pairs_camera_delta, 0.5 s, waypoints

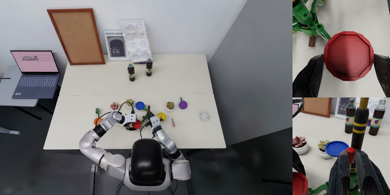R 17 95 923, -43 -75 50, 90 -41 16, 10. L -67 168 950, 69 36 62, -5 89 -46, 61. Camera 1030, 1 -44 -90

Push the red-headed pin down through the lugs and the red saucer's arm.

R: position x=-8 y=+2 z=-6 rotation rx=+0.6 ry=-1.2 rz=-0.5 grip=-10 | L: position x=+0 y=+0 z=+0 grip=-41
